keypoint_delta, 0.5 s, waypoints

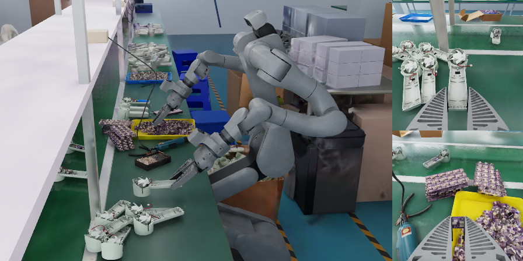R -198 730 2124, -63 76 -11, -18 -1 98, 26. L -80 741 1487, -74 66 -10, -14 0 99, 45. Base. Camera 822, 0 34 94, 100 0 0

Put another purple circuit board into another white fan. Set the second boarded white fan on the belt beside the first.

R564492442513489467509490411 L501499572507500484487500573 B500500499
